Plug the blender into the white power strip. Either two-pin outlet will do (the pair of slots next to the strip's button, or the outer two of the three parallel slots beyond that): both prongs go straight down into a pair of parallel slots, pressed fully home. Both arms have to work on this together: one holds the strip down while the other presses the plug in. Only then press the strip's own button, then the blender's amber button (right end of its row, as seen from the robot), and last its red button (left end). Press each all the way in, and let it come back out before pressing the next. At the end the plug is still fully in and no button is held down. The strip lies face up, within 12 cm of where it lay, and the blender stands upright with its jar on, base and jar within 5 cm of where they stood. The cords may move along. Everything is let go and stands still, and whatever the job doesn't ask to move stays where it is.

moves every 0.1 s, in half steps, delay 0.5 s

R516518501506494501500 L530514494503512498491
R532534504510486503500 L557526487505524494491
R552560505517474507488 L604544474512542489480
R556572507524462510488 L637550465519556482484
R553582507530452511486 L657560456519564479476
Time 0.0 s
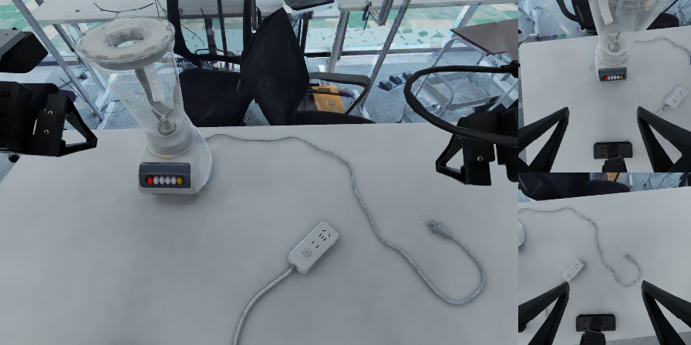C554 R568559296504589545600499493099 L432557307505588548600499491098

R545584512534444513491 L659566455516566477483
R541584517535442512488 L658572453514566478476
R540590523536440514491 L652576452514566478483
R539590524540442511488 L648580450512566479476
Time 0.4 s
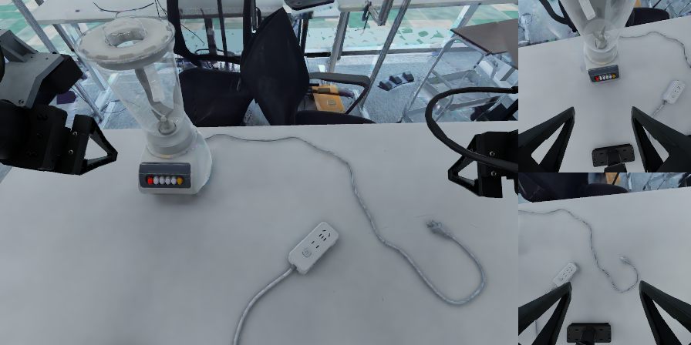C554 R577567297502587549600500495090 L441564306513586549597498477078

R539590524542444512492 L644582448512566479483
R533590523544446511488 L640590449511568480476
R534592525546448510491 L637600448509568481484
R531592527549450507491 L627616448507570485483
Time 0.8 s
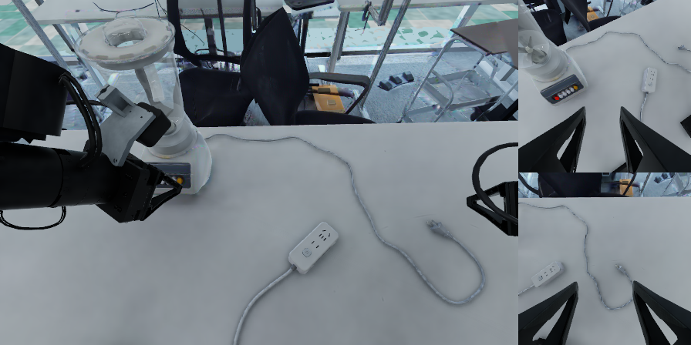C554 R590584298487580559599506513072 L467577301540577549582494443046

R535586532553454502495 L620622445507572485490
R525568532550460499500 L595612451506564488500
R516556530547466497500 L573602451505558489500
R510532525540476494500 L547570460506544491500
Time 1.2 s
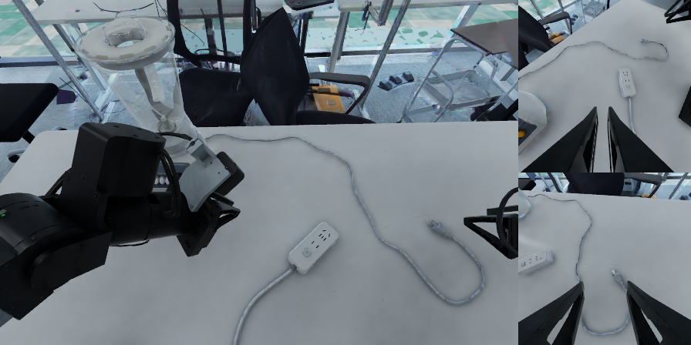C554 R599604299464569563592513537057 L492591297564566540556495417014

R510518522533484494500 L532548465503536493500
R510500518524492496500 L518520473501524494500
R510492515517496496500 L514504478501516494500
R510490510512500499500 L511492485503512493500
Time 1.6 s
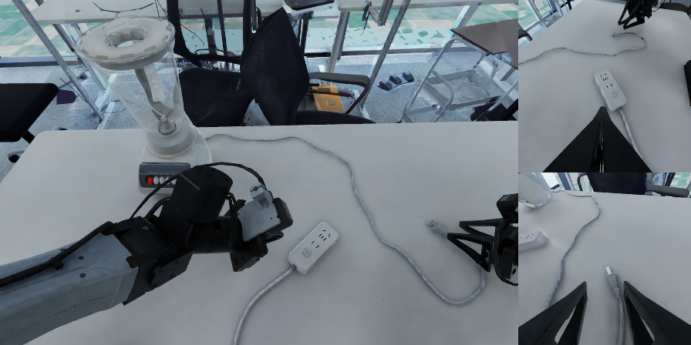C554 R602623302445554563580513558050 L510611293578559520526498404000

R510490510510500500500 L510494486499508496500
R510490510508502501500 L509496484499508496500
R509492509506502501500 L508496487499506496500
R507494507 L506498488498506497500
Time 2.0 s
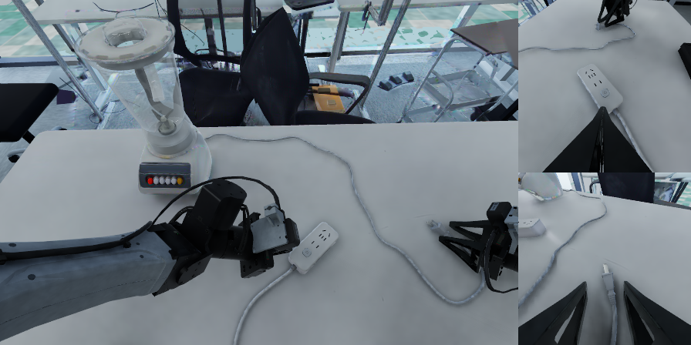C554 R602628303440548564574504567050 L514620290581557510512500401000

R505496504 L503502490
L501502494
L500502497
hold
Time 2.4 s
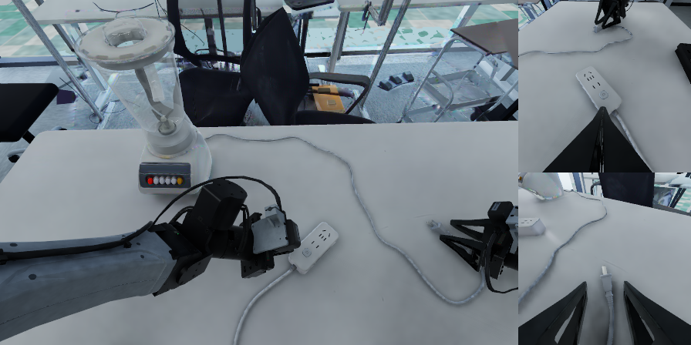C554 R603627304440547565574501567050 L515619290582556509510500401000

hold
hold
R498506501502500503500 L502508499
R497510502505500504500 L505514497
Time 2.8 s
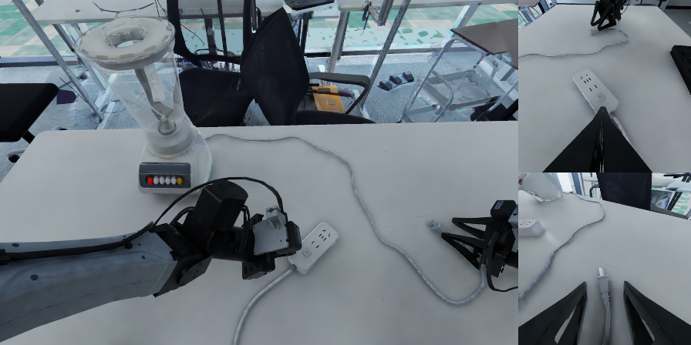C554 R603626305440546566574500567050 L516618288583555506508500400000

R492516506509500509489 L507520495
R491518509511500509489 L503524498500500500500
R490518510513500508491 L501520502
R491512511515500507500 L500516503
R495506511512500504500 L497516502
R495504511511500502500 L494522499
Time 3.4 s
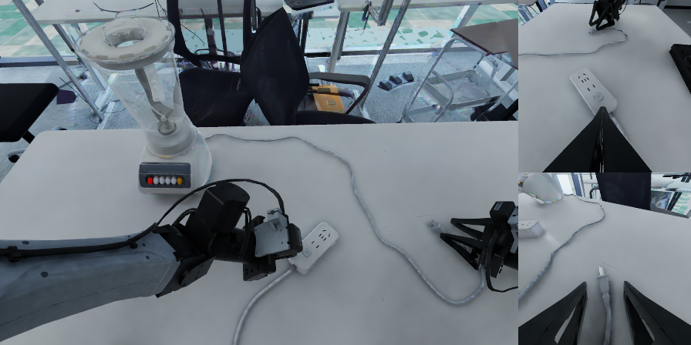C554 R603628305439544566574502567047 L516620288583555505507499400000

R497500507507498500465 L490528497
R496502505504498499465 L489530495
R494504502502498499487 L488530496
R494504502500498497487 L485530496496496508500
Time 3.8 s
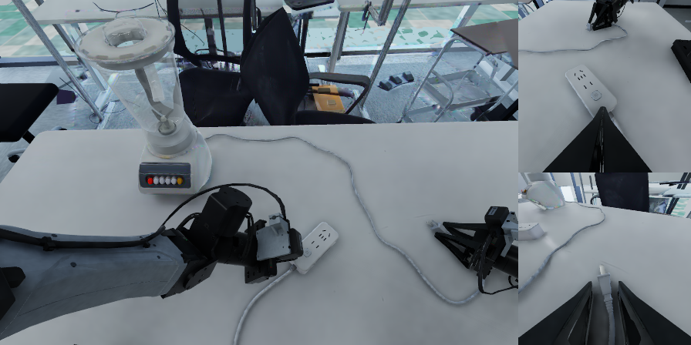C554 R602631306437537569575503566036 L517623287583555505506499400000

R496504501500498497487 L483530497494496509500
R494504499 L483530497494496509500
R494504499 L483530497494496509500
R494504499 L483530497494496509500
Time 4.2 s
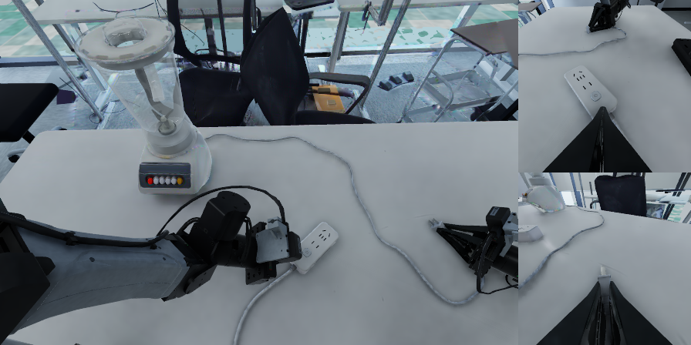C554 R602631306438534570575502566014 L517624287585552505505502400000

R493504497 L483530497494494509500
R493504497 L483528497494494509500
R495504496 L483530497494494509500
R495504496 L483530497492494510500
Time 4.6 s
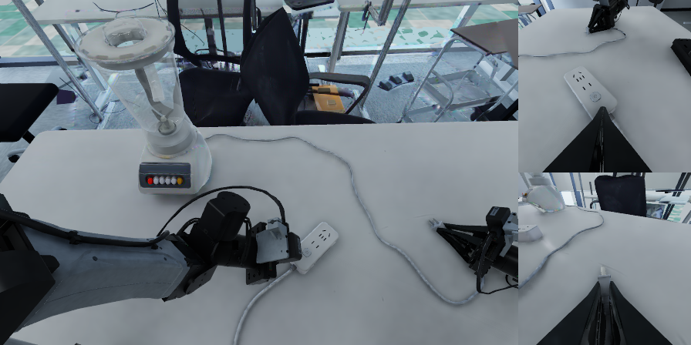C554 R602631307438534571575501566014 L518624287586551505504502400000

R495504496 L483528497492494510500
R495504496 L484526499494494509500
R495504496 L484526499494494509500
R496504498 L484526499494494509500
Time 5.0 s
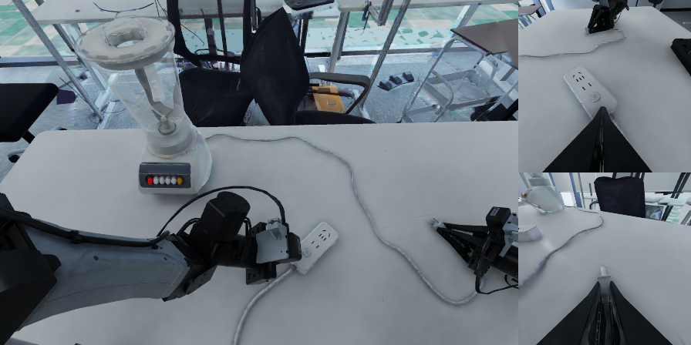C554 R602630307438533571576501566014 L518624287586551505504503400000

R496504498 L486526498494494509500
R496504498 L484526499494494509500
R496502498 L486526498494496509500
L486526498494496509500
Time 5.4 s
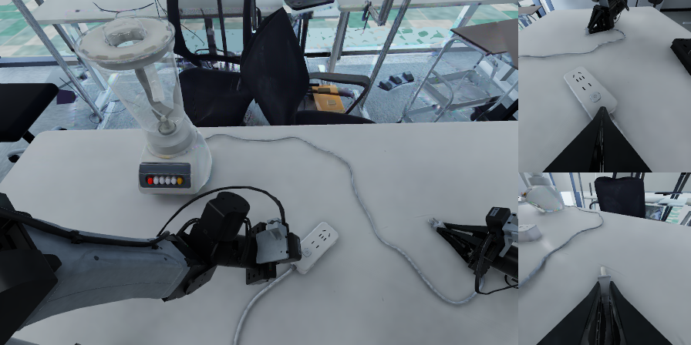C554 R602630307438533571575500566014 L518624287586551505504503400000

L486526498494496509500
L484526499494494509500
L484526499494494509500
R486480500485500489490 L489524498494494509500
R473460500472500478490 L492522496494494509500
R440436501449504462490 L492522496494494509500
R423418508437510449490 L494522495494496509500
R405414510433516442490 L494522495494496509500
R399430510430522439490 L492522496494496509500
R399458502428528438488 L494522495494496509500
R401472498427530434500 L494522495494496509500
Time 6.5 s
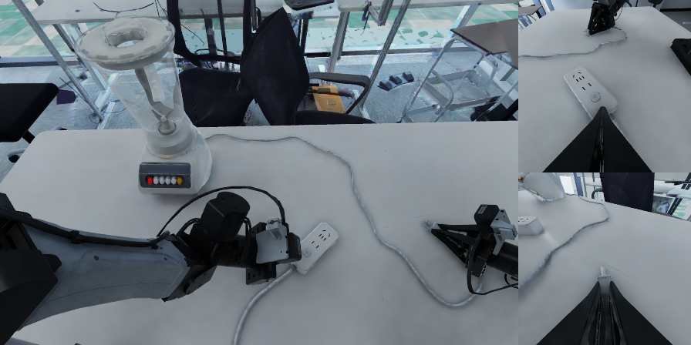C554 R597630306440547565572497569014 L518624287586551505504503400000

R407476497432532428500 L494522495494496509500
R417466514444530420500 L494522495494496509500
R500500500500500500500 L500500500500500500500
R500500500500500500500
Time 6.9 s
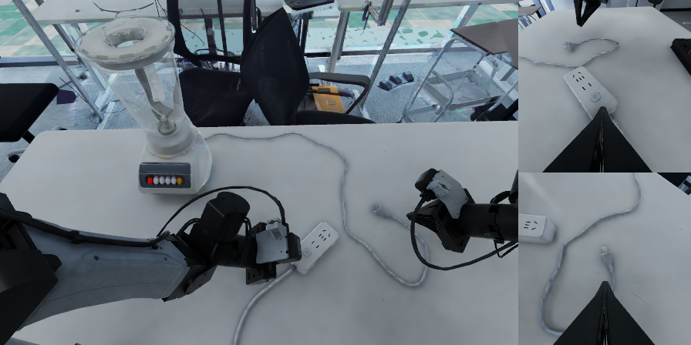C554 R575618307462583540567496574000 L518624287586551505504503400000

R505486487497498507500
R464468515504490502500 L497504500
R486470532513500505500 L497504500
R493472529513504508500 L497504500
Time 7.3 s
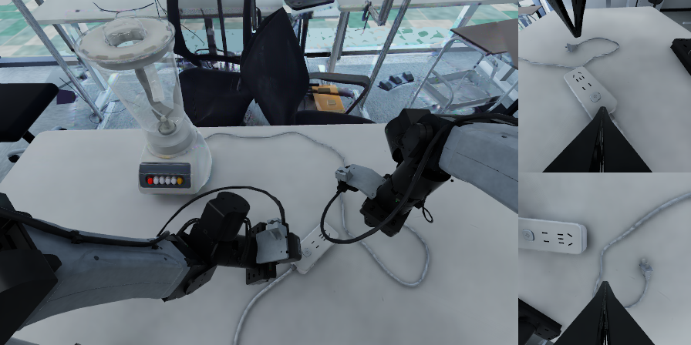C554 R554617303494600502566503575000 L518624287586551505504503400000

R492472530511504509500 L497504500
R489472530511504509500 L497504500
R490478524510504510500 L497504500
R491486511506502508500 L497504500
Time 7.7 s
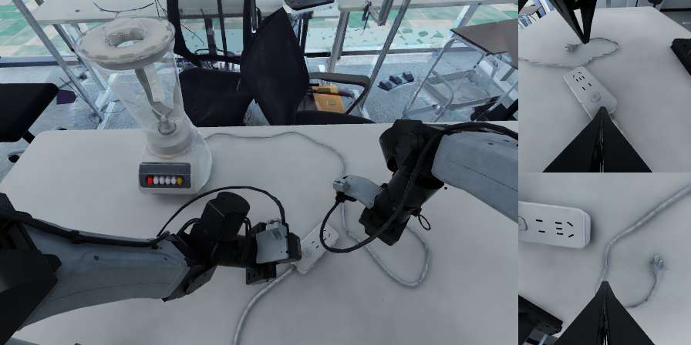C554 R556619299496600496565505576000 L518624287586551505504503400000

R495492506503502505500 L497504500
R498492504 L497504500
R501494502 L497504500
R501496502 L497504500
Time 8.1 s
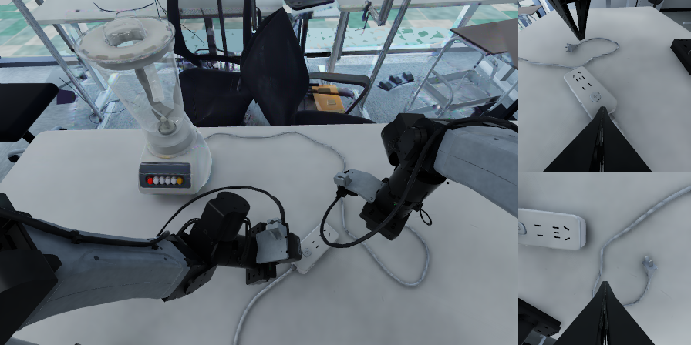C554 R556617301496600499565503576000 L518624287586551505504503400000

L497504500
L497504500
L497504500
R516504509511496516514 L497504500
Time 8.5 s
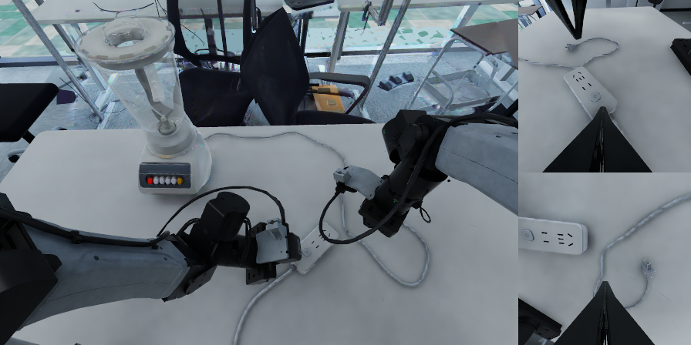C554 R554617302493600501566504575000 L518624287586551505504503400000

R529506517523494530510 L497504500
R547516526541486555523 L497504500
R548528523549474573515 L497504500
R543538523558466586525 L497504500
R531546530564460595518 L497504500
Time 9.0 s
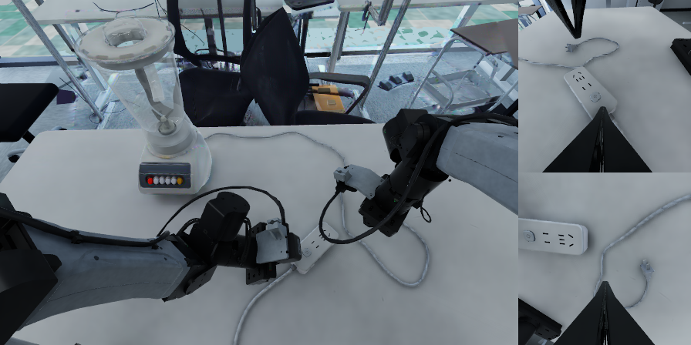C554 R555616303492600502566504575002 L518624287586551505504503400000

R511544529564462587513 L497504500
R506526540569468574506 L497504500
R496510537561476552500
R493508529551484535500
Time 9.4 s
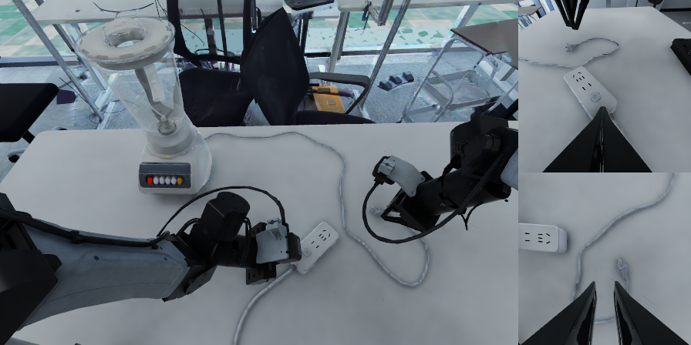C554 R568616309469592525567502574031 L518624287586551505504503400000

R490504517535490522500
R494504509521496512500
R495506503513498508500
R497510500505500507500
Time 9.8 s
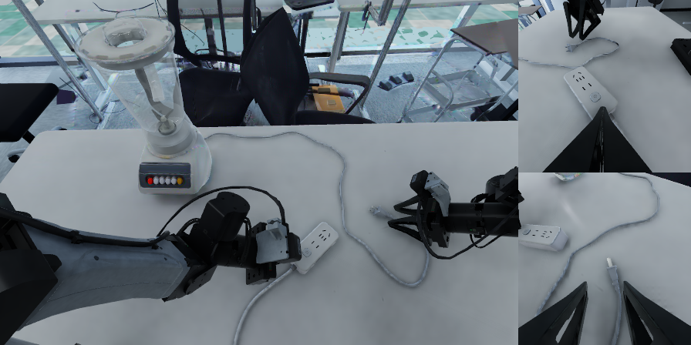C554 R574625312431562537554510583049 L518624287586551505504503400000

R496514498502500506500
R498516497
R498514497
R498510497
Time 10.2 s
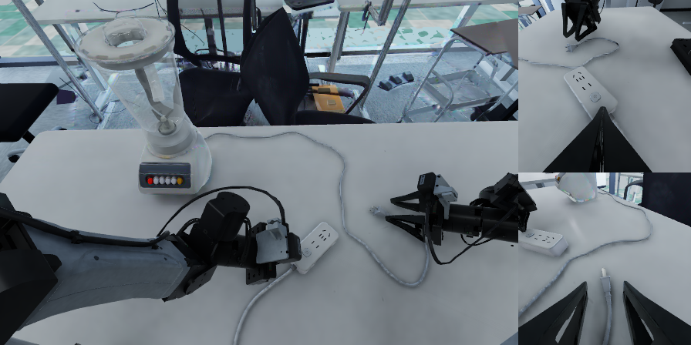C554 R573624315423548542549501587049 L518624287586551505504503400000

R499506498
R499504498
R499504498
hold
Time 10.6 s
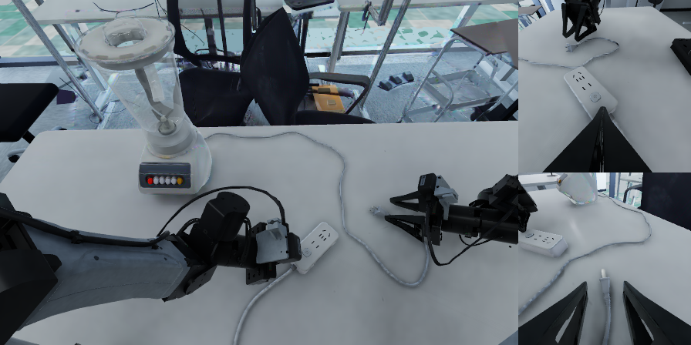C554 R573625315422546543549500587049 L518624287586551505504503400000

hold
hold
R497506500502500503500
R497512502502500506500
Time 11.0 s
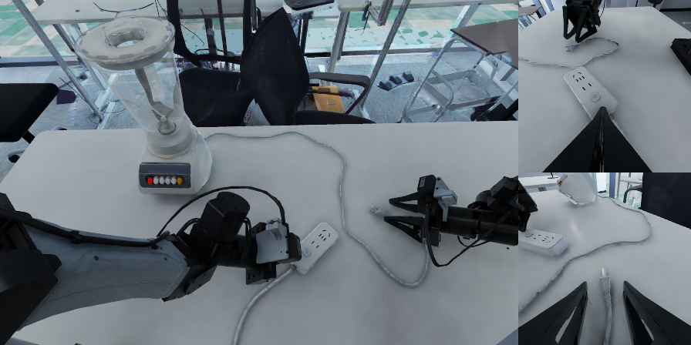C554 R573625315422545543549501587049 L518624287586551505504503400000

R495520506505498511489
R494524509509498513489
R494518512511498512492
R494510512511500509500
R496500512509500506500
R496498512508500504500
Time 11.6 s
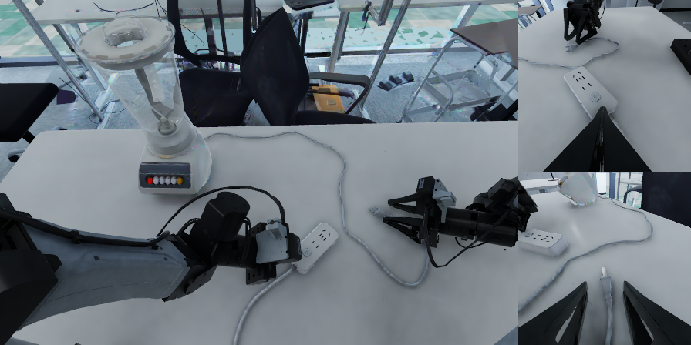C554 R572627315421544543549502587047 L518624287586551505504503400000

R497500510507498503464
R496502505503498500464
R496504501500498500488
R497504500499498498487
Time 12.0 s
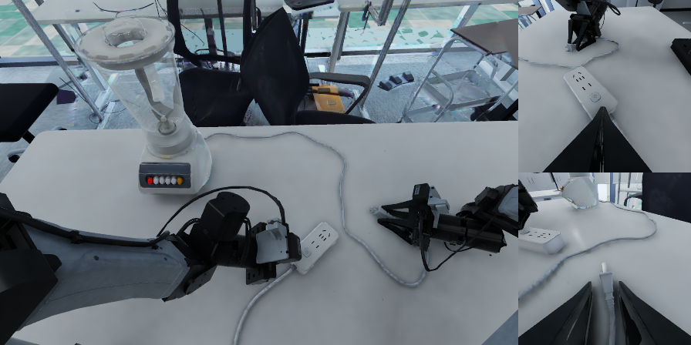C554 R571631315418537544548503587036 L518624287586551505504503400000

R497504500499498498487
R497504500
R497504500
R497504500
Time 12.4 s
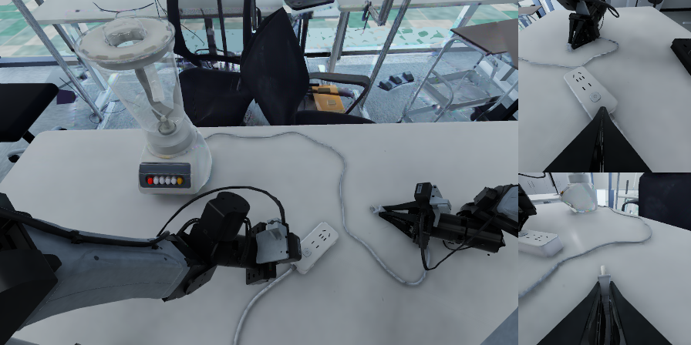C554 R571630317418534546549501587014 L518624287586551505504503400000

R497504500
R497504500
R497504500
R497504500
R499504498
R499504498
R499504498
R499504498
R499504498
R499504498
R495492496490500490490 L495514496496498505500
R492480496482502478490 L491526494492494510500
R481458491468508461490 L491526494492494510500
R472440485453514450490 L491524494492494510500
R463428479445520446490 L491524494494494509500
R465428481445526446490 L491524494494494509500
R463444475445530443490 L491526494494494509500
R462456470447532442490 L491526494494494509500
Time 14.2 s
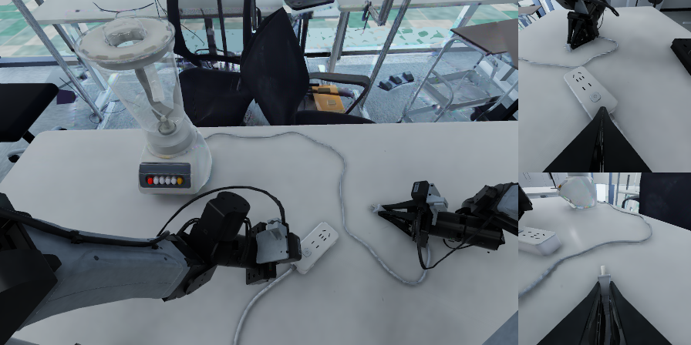C554 R571630317421541545549497587013 L518624287586551505504503400000

R459464465448534439490 L491526494494494509500
R462464470452534436490 L491526494494494509500
R466460480460534433490 L491524494494494509500
R470456485466534431490 L491526494494494509500
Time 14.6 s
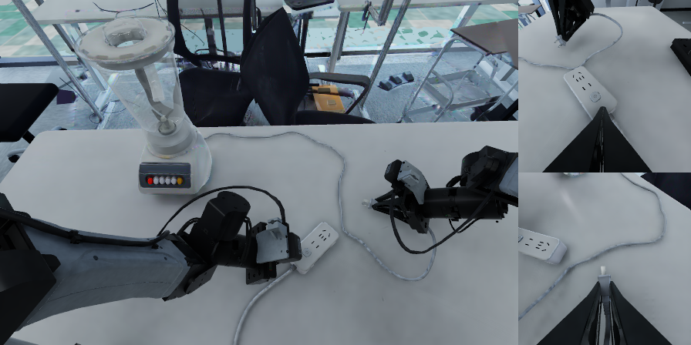C554 R563621317441573534550501587013 L518624287586551505504502400000

R470462485470532429490 L491526494494494509500
R467476484470532429490 L491526494494494509500
R468490479468532430490 L491526494494494509500
R466494480471532430490 L491526494494494509500
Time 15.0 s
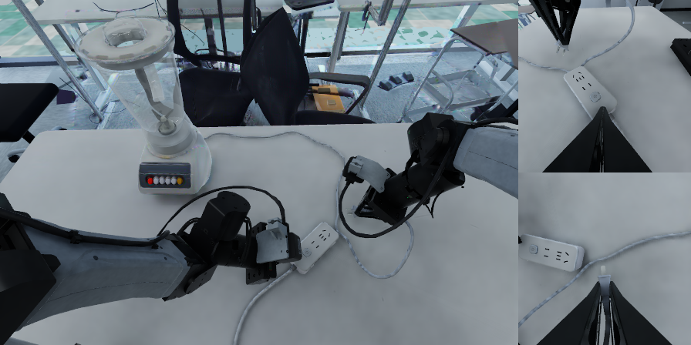C554 R552618310470595509556510582013 L518624287586551505504502400000

R472494485480528441490 L491526494494494509500
R476496490489526449490 L491526494494494509500
R487492492498522470490 L491526494494494509500
R490492497507516485490 L491526494494494509500
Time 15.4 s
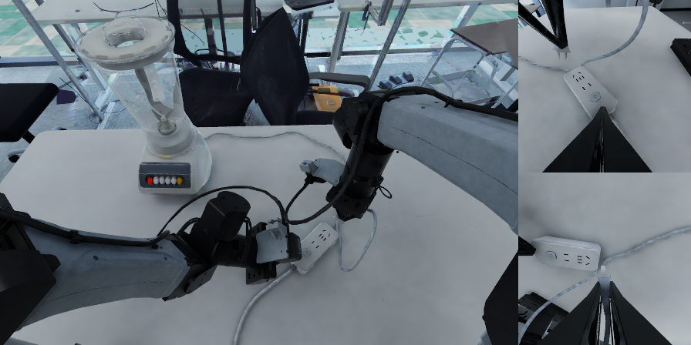C554 R542615305506599485564507577013 L518624287586551505504502400000

R495486496508512494490 L491526494494494509500
R493486493506510498490 L491526494494494509500
R494486492504508499490 L491526494494494509500
R497486492503506500490 L491526494494494509500
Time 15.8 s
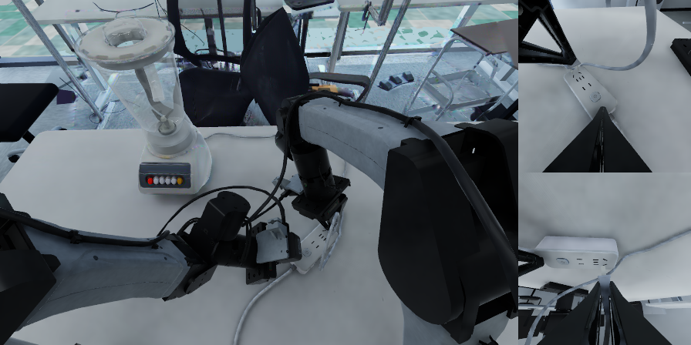C554 R535617301535588467570499571013 L518624287586551505504502400000

R498486494503506500490 L491526494494494509500
R499486496 L491526494494494509500
R501486494 L491526494494494509500
R501486494 L491526494494494509500
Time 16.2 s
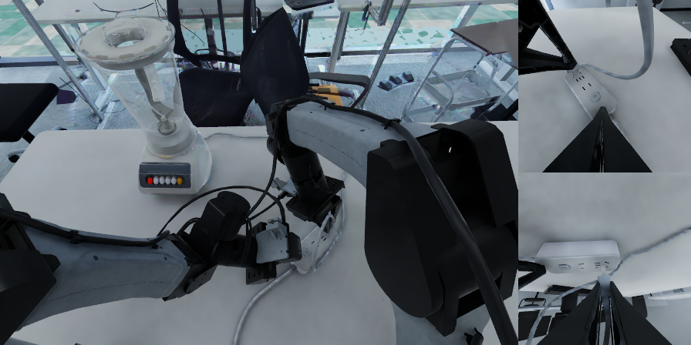C554 R534618301538586467573494568013 L518624287586551505504502400000

R501488494 L491526494494494509500
R499488496 L491526494494494509500
R499488496 L491524494494494509500
R499490498 L491526494494494509500
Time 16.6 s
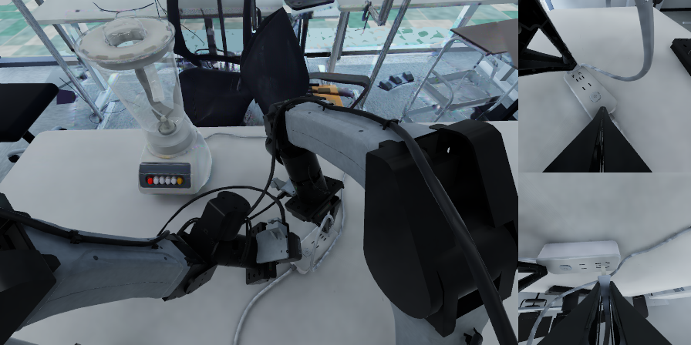C554 R534618301538586467573493568013 L518624287586551505504502400000

R499492498 L491526494494494509500
R499494498 L491526494494494509500
L491526494494494509500
L491526494494494509500
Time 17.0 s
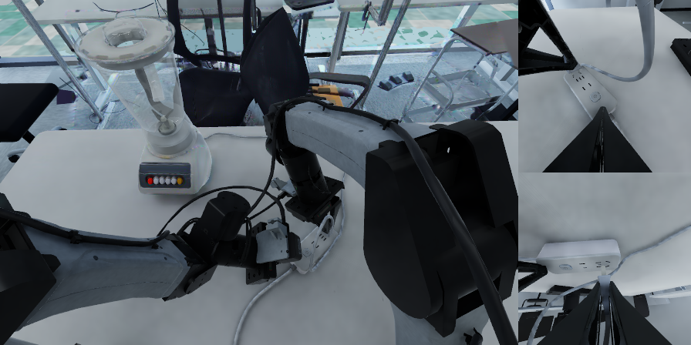C554 R534617300538586466574493567013 L518624287586551505504502400000

L491526494494494509500
L491526494494494509500
R498506497497498500490 L491526494494494509500
R495512493494496499490 L491526494494494509500
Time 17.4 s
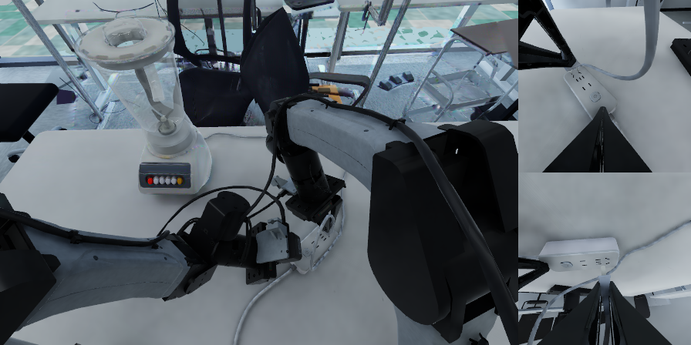C554 R534616300538587468574493567013 L518624287586551505504502400000

R494514492493496497490 L491526494494494509500
R494516492492496499490 L491524494494494509500
R494516492492496499490 L491526494494494509500
R494518492490496497490 L491526494494494509500
R495518493492496496490 L491526494494494509500
R495518493493496497490 L491526494494494509500
R497520495493496497490 L491526494494494509500
R498520497493496497490 L491526494494494509500
R498518497493498497490 L491526494494494509500
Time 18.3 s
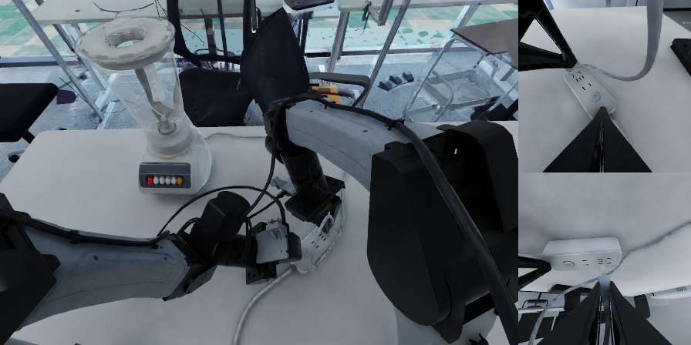C554 R533616300538587467574493567013 L518624287586551505504502400000

R499514498 L491526494494494509500
R500508500 L491526494494494509500
L491526494494494509500
L491526494494494509500
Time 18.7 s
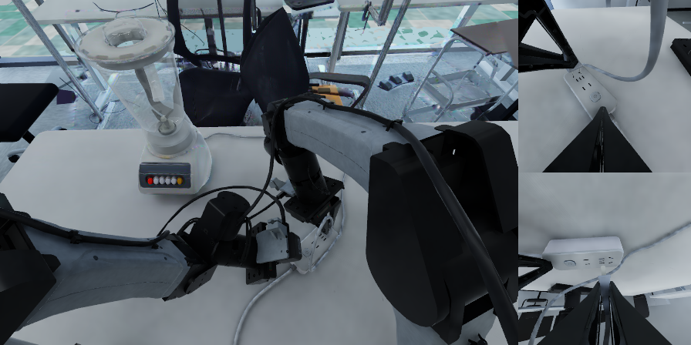C554 R533616299538586466574494567013 L518624287586551505504502400000

L491526494494494509500
L491526494494494509500
L491526494494494509500
L491526494494494509500
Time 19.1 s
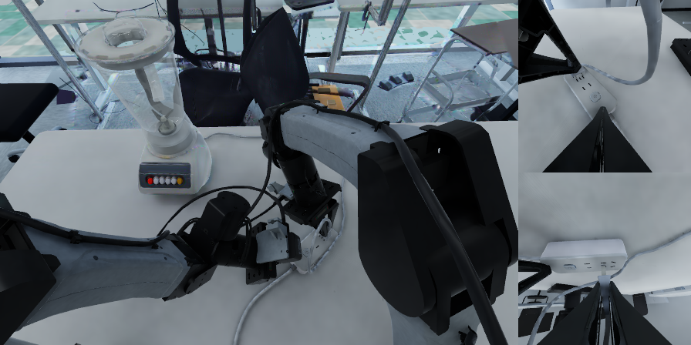C554 R533618299539585464573495568013 L518624287586551505504502400000

R500500503503500500490 L491526494494494509500
R499500506 L491526494494494509500
R498498504 L491526494494494509500
L491526494494494509500
L491524494494494509500
L491524494494494509500
L491526494494494509500
L491526494494494509500
L491526494494494509500
